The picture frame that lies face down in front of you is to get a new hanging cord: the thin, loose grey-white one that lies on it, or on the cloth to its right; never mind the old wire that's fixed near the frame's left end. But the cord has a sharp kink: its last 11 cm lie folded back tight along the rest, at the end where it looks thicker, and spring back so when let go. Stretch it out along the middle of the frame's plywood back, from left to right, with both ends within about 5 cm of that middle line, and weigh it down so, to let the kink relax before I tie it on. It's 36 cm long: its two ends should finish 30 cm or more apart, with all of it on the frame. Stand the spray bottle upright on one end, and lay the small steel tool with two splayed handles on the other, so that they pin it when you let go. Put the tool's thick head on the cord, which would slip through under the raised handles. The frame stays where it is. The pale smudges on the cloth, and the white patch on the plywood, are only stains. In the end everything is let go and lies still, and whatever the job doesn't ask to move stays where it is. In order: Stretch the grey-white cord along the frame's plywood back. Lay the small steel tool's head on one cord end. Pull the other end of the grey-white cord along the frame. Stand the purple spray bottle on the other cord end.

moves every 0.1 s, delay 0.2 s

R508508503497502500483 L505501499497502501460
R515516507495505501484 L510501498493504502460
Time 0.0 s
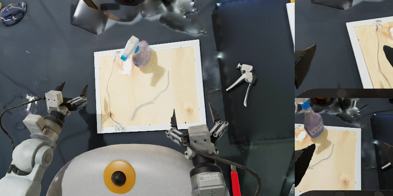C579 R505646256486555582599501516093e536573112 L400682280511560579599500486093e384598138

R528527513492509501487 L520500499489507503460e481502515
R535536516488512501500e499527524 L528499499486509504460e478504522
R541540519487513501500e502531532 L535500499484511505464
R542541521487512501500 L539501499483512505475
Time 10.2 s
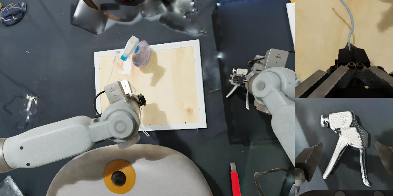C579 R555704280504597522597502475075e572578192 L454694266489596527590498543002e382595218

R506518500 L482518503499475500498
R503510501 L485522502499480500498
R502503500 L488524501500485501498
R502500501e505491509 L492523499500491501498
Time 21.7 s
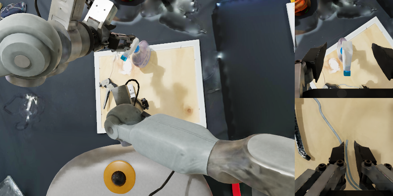C579 R456706262492596525596501529014e539590222 L461636306526588540585499447065e360543250

R499503502
R499502501
R499502501
R499502501
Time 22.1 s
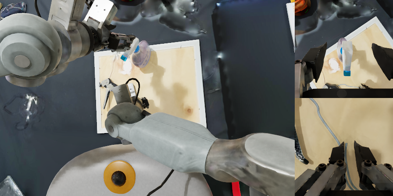C579 R456707263492596525596501529014e538590222 L461636306526588540585499447065e360543250

R499502501
R499502501
R499503500
R499503500
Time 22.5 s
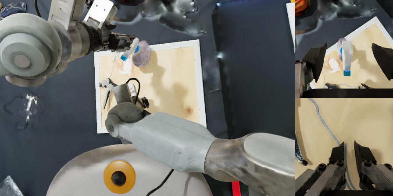C579 R456708263492596525596501529014e537590222 L461636306526588540585499447065e360543250

R500500500
R500500500
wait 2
R499501501
R498502501
R500502497
R502502493
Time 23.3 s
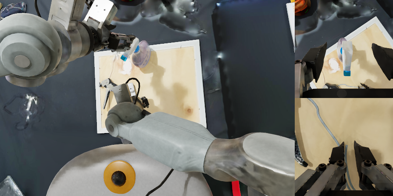C579 R456708264492596526596501529014e537590222 L461636306526588540585499447065e360543250

R503502489
R505502486
R504502490500500500486
R503503494500500500486
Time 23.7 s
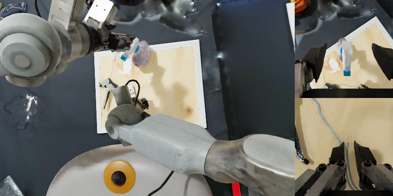C579 R456708261491596526596501528014e538590221 L461636306526588540585499447065e360543250

R501502497499500500492
hold
hold
hold
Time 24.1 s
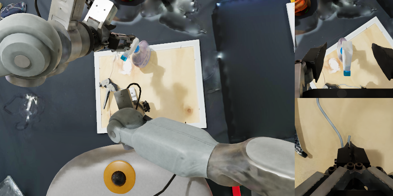C579 R457709260491596526596501528002e539591220 L461636306526588540585499447065e360543250

hold
R504497503500503500507
R507493506500507500500
R517493515501516499500
R522495521501523500500
R526498523500528500500
R529500524500530499500
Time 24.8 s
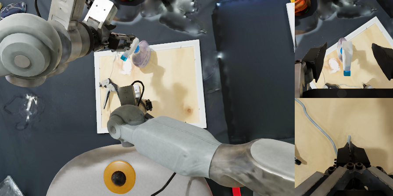C579 R461707263496596527599501513002e539591219 L461636306526588540585499447065e360543250

R526500521500530500500e493511485
R521499517500529500500e491512485
R522500513498529504500
R522499513498527508500
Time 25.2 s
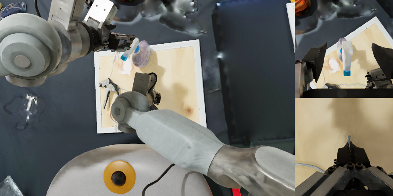C579 R473707272509596525594500466002e539594214 L461636306526588540585499447065e360543250

R529499513497525513500
R532500511495524517500
R536499511495523518500
R535499511496523518500
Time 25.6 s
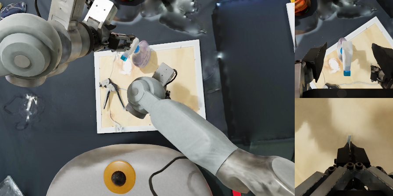C579 R480707276500598518578511438002e542595209 L461636306526588540585499447065e360543250

R537501507496522517500e520498474
R537501505496521516500e516499474
R531501503496518513500
R528501503497515510500
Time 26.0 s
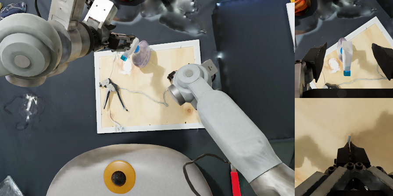C579 R492706279479597515550524417002e552593200 L461636306526588540585499447065e360543250

R518501502498510508500
R514502501498507505500
R506503501499504502500
R502504500
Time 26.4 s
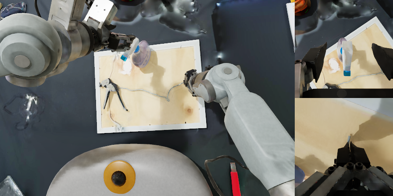C579 R500706280468593516530526408002e555592195 L461636306526588540585499447065e360543250

R500505499
R499505499
R499505499
R500503498
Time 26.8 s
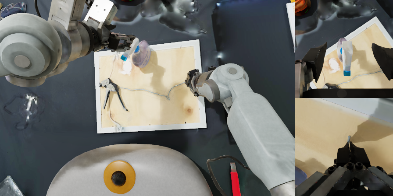C579 R501707281467593517527527408002e555592194 L461636306526588540585499447065e360543250

R500502498
R500502498
R500502498
R500502498
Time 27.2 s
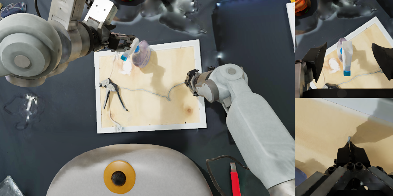C579 R501708281467593517527527408002e555593194 L461636306526588540585499447065e360543249

R500502498
R500502498
R500502498 L499511499
R500502498 L499522499
R500502498 L498537497
R501502498 L497543497500498500500e509514500
R501502498 L496543497e510514500
R500502498 L496539498
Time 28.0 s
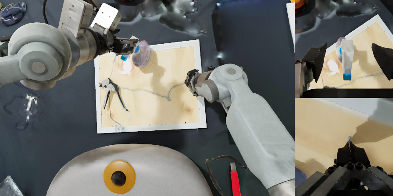C579 R501708281467593517527527408002e555593194 L461648306526587541586498448065e362548249

R500502498 L497529499
R501502498 L497521499
R501501498 L499510500
R500502498 L499504500
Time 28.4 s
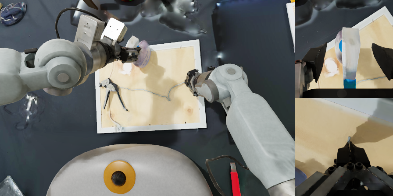C579 R501708281467593517527527408002e555593194 L460659305526588541586499449065e365552249

R500502498
R501501498
R501501498
R501502498
R500502498
R500501498
R500502498 L500500500500499500460
R500503498 L500500500500499500460
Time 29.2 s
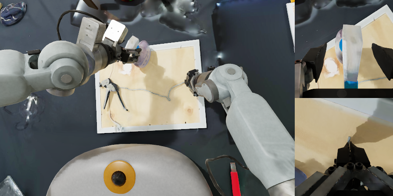C579 R501708281467593517527527408002e555593194 L460661305525588541586499449065e365553249

R500503498 L500500500500500500460
R499503498 L500499501500500500463
R499503498 L500499501500500500475
R499504497 L500499500500500500480
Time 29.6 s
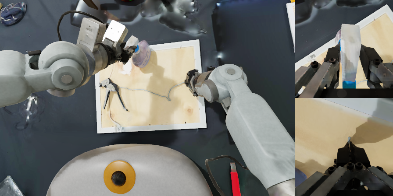C579 R501708281467593517527527408002e555593194 L460661305525588541586499449023e365553249

R499504497 L500499501500500500481
R499504497 L500499501500500500481
R499504497 L500499501500500500482
R499504497
R499504497
R499504497
R499503497
R499504497
R499504497 L503489497
R499504497 L506477494
R499504497 L521474480500496499490
